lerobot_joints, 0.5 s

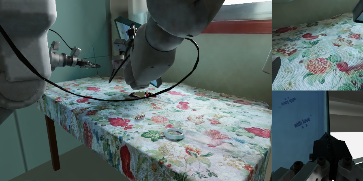R joints -22 25 -55 112 -43 -18 61, 428 -70 367, 55 62 56, -54 -26 80, 2. L joints 101 -64 -28 -128 -19 7 -9, 425 219 163, 96 -12 -24, -13 -99 -3, 100. Camera -150 -669 327, 68 68 -29, 71 -71 0
{"right_j1.pos": -22.4, "right_j2.pos": 25.0, "right_j3.pos": -55.3, "right_j4.pos": 111.5, "right_j5.pos": -42.6, "right_j6.pos": -18.1, "right_j7.pos": 60.6, "right_grip.pos": 2, "left_j1.pos": 100.8, "left_j2.pos": -63.7, "left_j3.pos": -27.6, "left_j4.pos": -127.9, "left_j5.pos": -18.8, "left_j6.pos": 6.7, "left_j7.pos": -9.0, "left_grip.pos": 100}

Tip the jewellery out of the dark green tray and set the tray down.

{"right_j1.pos": -17.9, "right_j2.pos": 7.6, "right_j3.pos": -50.5, "right_j4.pos": 125.3, "right_j5.pos": -20.2, "right_j6.pos": -5.0, "right_j7.pos": 48.1, "right_grip.pos": 0, "left_j1.pos": 100.8, "left_j2.pos": -63.7, "left_j3.pos": -27.6, "left_j4.pos": -127.9, "left_j5.pos": -18.8, "left_j6.pos": 6.7, "left_j7.pos": -9.0, "left_grip.pos": 100}
